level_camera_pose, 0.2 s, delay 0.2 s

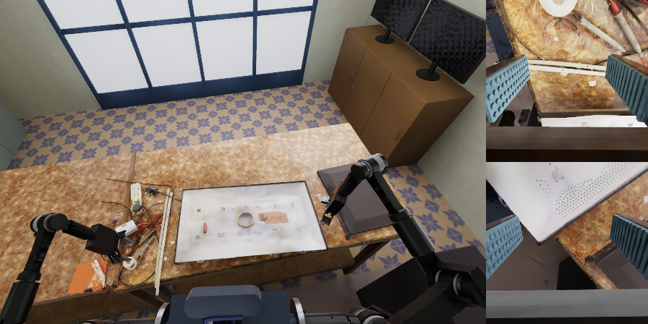R 337 975 479, -7 100 5, 48 -1 88, 79. L -531 1073 364, 33 94 4, -16 2 99, 72. Camera 1195, -2 78 63, 100 2 0
R584744370493600505548499588079 L367768341533594504484502599072

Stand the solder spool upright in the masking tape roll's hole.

R584744370493600505548499588080 L354780337535594503489501599074
